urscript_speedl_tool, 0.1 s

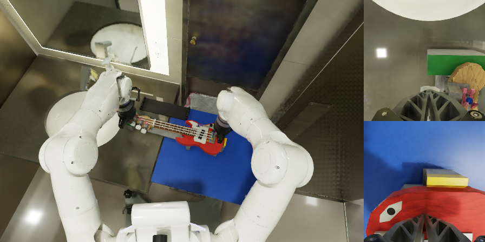R 190 982 419, 0 100 0, -24 0 -97, 0. L -220 974 477, 1 100 -1, 25 0 97, 0. Camera 1083, 1 90 44, 100 -1 0

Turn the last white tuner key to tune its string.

speedl(in_tool([0.000, 0.000, 0.000, 0.00, 0.00, 0.00]), a=5) # right
rq_move(254) # right
speedl(in_tool([0.009, 0.002, 0.002, 0.00, 0.00, 0.00]), a=5) # left
rq_move(255) # left
